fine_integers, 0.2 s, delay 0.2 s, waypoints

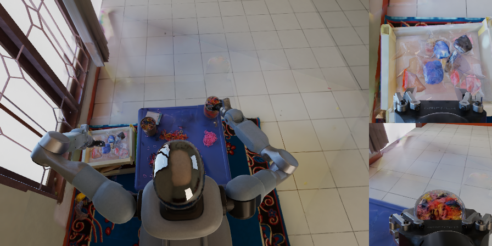R 695 -229 513, 77 26 -59, 31 -95 -1, 93. L 474 538 394, 24 -1 -97, -1 -100 0, 76. Camera -139 -14 1738, 49 -1 -87, -6 -100 -2
69541,-22858,51266,-26420,-4092,-13393,9336,47404,53825,39416,31141,-106,3752,7574

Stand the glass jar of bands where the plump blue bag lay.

69912,-22639,52329,-26259,-4129,-13666,7490,47451,53797,39440,31202,-179,3748,7618
